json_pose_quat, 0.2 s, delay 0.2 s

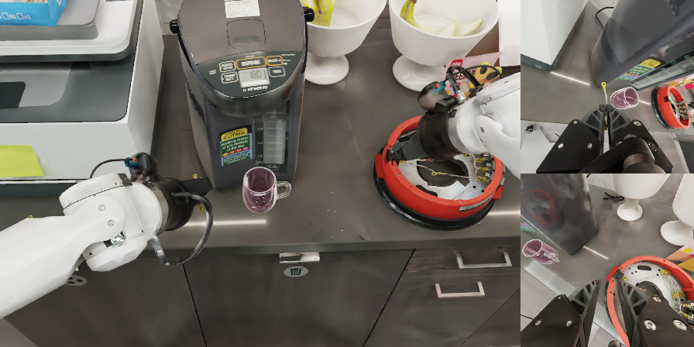R 561 -263 146, 47 30 -83, 49 -87 -4, 18. L 485 92 133, 59 -36 -72, 10 -85 51, 1. Camera 17 12 869, 57 -3 -82, -6 -100 0
{"right": {"position": [0.561, -0.263, 0.146], "rotation": [0.093, -0.926, -0.236, -0.279], "gripper": 0.018}, "left": {"position": [0.485, 0.092, 0.133], "rotation": [0.239, 0.918, 0.131, 0.287], "gripper": 0.001}}

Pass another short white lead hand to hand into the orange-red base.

{"right": {"position": [0.537, -0.225, 0.160], "rotation": [0.163, -0.936, -0.171, -0.261]}, "left": {"position": [0.481, 0.029, 0.149], "rotation": [0.301, 0.898, 0.145, 0.286], "gripper": 0.000}}
